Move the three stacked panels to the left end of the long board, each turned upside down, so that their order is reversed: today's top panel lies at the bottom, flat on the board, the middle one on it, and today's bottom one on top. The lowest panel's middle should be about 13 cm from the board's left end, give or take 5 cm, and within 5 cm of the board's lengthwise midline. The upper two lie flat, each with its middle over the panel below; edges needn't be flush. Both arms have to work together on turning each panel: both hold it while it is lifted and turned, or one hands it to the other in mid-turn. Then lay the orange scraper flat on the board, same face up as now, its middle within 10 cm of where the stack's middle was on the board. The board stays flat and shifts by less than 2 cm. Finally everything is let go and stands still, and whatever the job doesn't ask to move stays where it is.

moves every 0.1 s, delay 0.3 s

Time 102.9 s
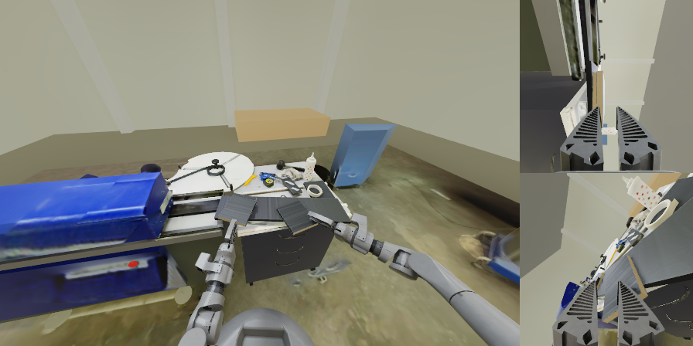C534 R566642369429508570535590526047e603598242 L472649364510501599500400501037e437602212 E500533

R504521491490501514500e486506522
R503523499489500511500
R500524501488500510500
R500517504491500507500
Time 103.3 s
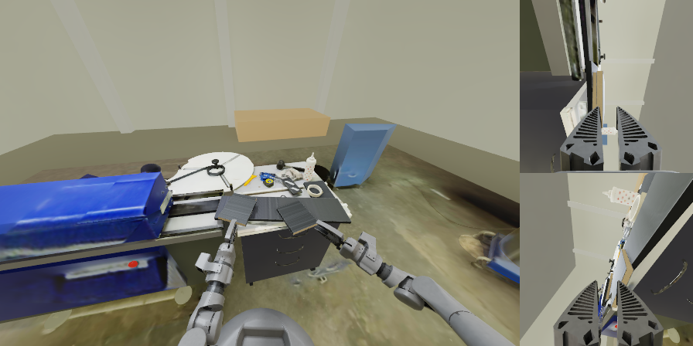C534 R570648361431498572512598514043e598600246 L472649364510501599500400501037e437602212 E500533

R500510504494500504500
R500502504498500502500e498499509
R499499501
R502496502
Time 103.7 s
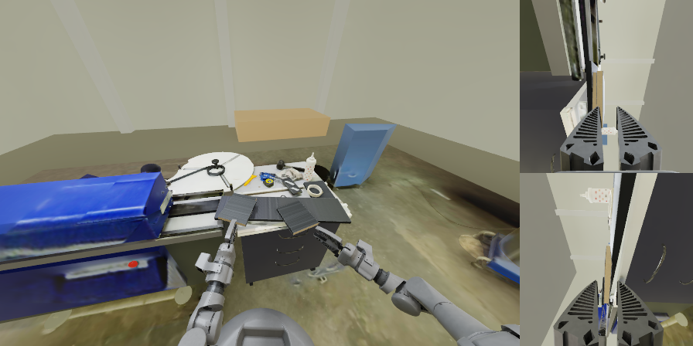C534 R570658362431501572502600500043e595600256 L472649364510501599500400501037e437602212 E500533

R502497501
R501498500
hold
hold
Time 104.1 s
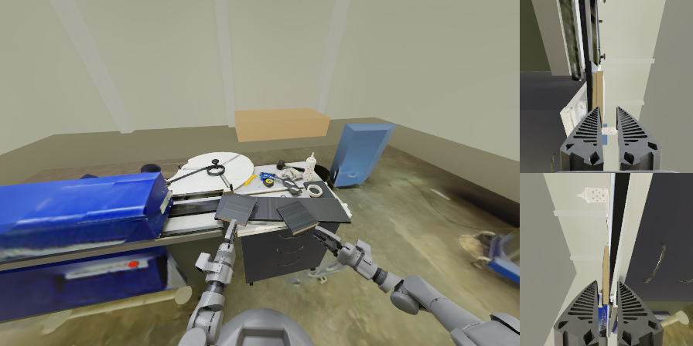C534 R570657362431501572502600501043e594600257 L472649364510501599500400501037e437602212 E500533

hold
hold
hold
hold
